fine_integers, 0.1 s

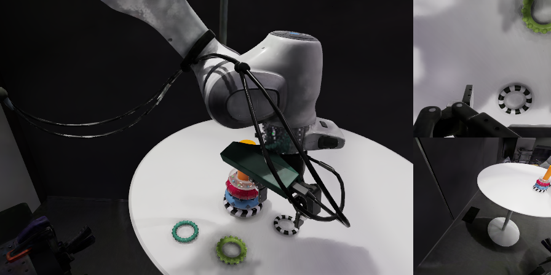R 552 -309 105, 4 -5 -100, 11 99 -4, 88. Camera 168 -495 506, 61 63 -49, 72 -70 -1
55179,-30948,10523,1635,30975,-671,8791

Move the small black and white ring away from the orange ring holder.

61000,-33964,5177,1498,31256,-82,8792
